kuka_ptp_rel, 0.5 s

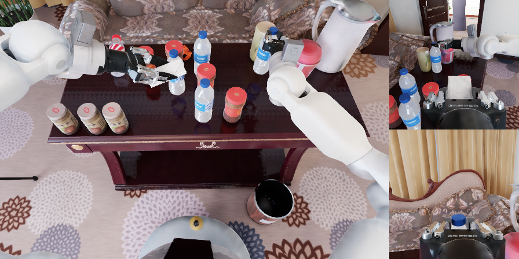R joints 10 45 -41 87 86 -10 42, 801 -236 210, 99 -2 -17, -3 -100 -6, 30. L joints 91 41 -58 -101 -105 13 40, 520 86 292, 34 -79 -52, -92 -40 0, 49. Camera 74 -1 764, 49 3 -87, 5 -100 0

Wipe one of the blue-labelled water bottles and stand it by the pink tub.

R: PTP_REL {A1 -0.88, A2 -0.11, A3 -0.35, A4 -0.28, A5 -0.56, A6 1.01, A7 -0.50}
R: GRIP(0.0)
L: PTP_REL {A1 -0.63, A2 0.36, A3 -0.18, A4 -0.02, A5 -0.51, A6 0.92, A7 -0.13}
L: GRIP(6.7)
